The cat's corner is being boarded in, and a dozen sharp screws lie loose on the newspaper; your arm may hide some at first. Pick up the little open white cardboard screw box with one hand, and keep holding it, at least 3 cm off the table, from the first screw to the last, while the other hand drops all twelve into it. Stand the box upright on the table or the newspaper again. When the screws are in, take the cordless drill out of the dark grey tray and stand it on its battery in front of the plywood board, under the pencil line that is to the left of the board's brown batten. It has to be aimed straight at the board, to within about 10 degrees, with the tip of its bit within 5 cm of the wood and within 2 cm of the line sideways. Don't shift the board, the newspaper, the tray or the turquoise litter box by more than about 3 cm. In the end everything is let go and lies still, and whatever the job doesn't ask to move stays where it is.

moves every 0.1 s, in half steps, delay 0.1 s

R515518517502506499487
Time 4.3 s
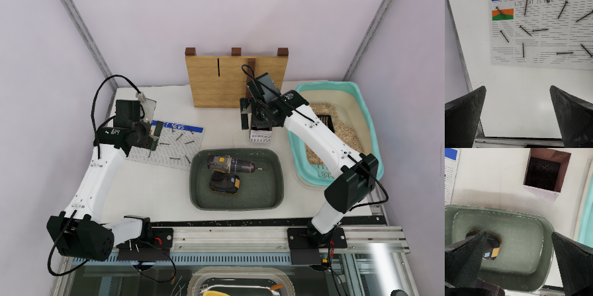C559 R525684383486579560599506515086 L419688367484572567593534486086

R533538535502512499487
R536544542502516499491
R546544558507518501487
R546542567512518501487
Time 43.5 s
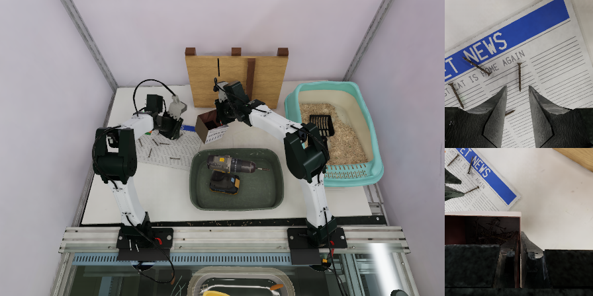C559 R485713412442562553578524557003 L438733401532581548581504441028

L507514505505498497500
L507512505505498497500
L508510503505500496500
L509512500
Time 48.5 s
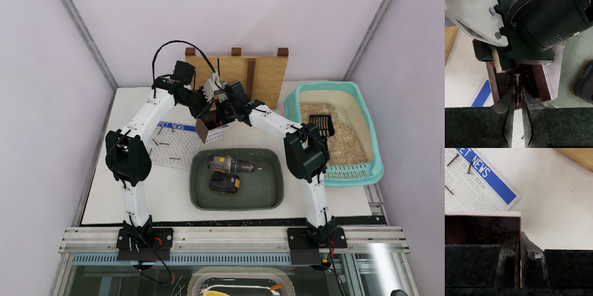C559 R486713412442562553578524557003 L477695397563572529538503408028

L447490477501510506500
L425486465500514509500
L407480454501518511500
L400468449503520512500
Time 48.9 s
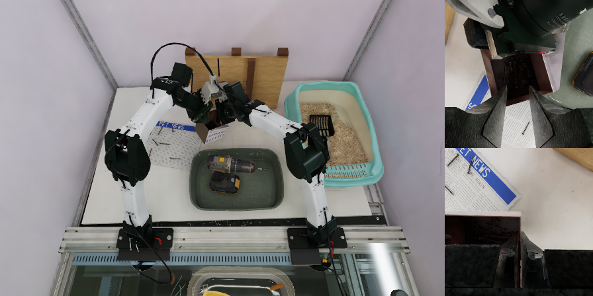C559 R485713412442562552578525557003 L472697395563574524534502406029

L398468441504522513500
R509500505 L397492439503522514500
R510500506 L401514439501522515500
R510500506 L414526442500524513500
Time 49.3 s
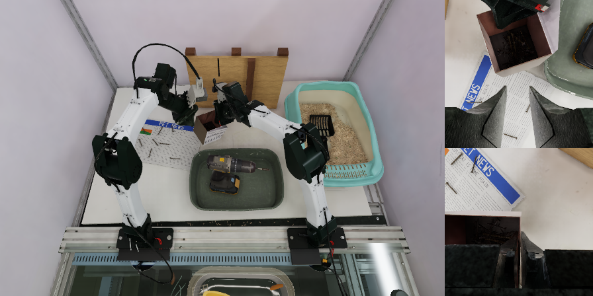C559 R484713411441562552577525558003 L459695390561577521528504404029

R507500505 L429536450502526513500
R506500504 L438544459503526512500
L444548463505526511500
L449554469508526512500
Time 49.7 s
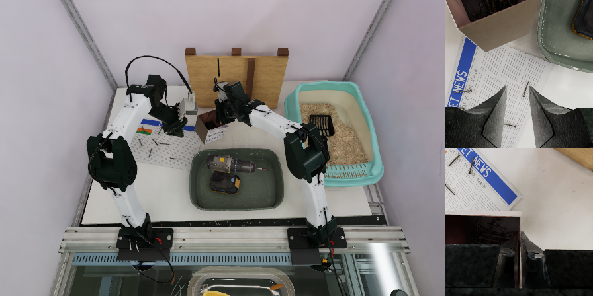C559 R485713412442562553578525557003 L448706383558581510517501401029

L451558477510524511500
L454558487512524512500
L454560491513524514500
L454562496511524514500
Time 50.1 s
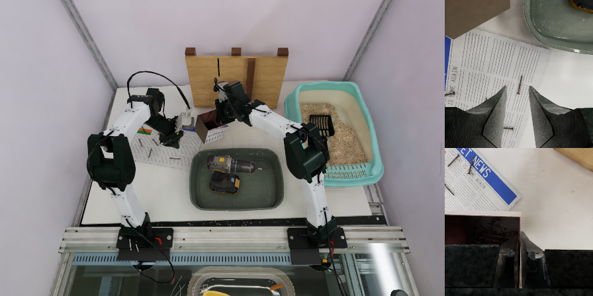C559 R485713412442562553578525557003 L443716379556583505508500400029

L454566493510522515500
L462550496506516513500
L467550496503514512500
L471542501503512512500
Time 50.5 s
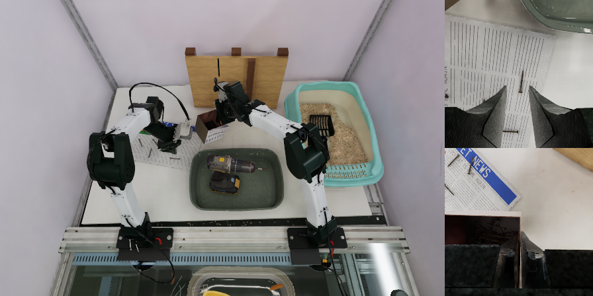C559 R485713412442562553578525557003 L439725378553585503499504400029

L474542497503512510500
L475540494501510511500
L475532494500510509500
L476526496500508509500
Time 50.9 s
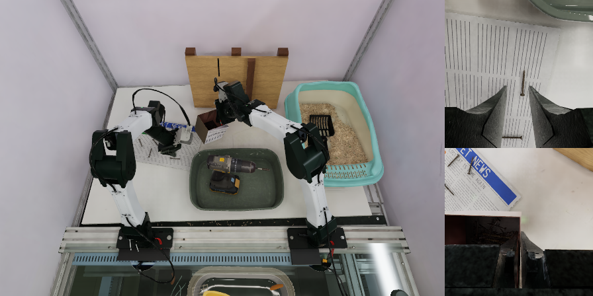C559 R485713412442562553578525557003 L438731379551586502494505400029

L478522495500508509500
L479522493499506507500
L478524491499506507500
L478522491497506508500
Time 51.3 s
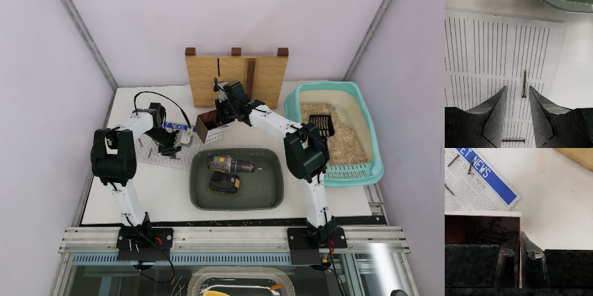C559 R485713412442562553578525557003 L437734379550587501492506401029

L479516493496504506500
L479508494498504505500
L481504494498502505500
L481502494498502505500
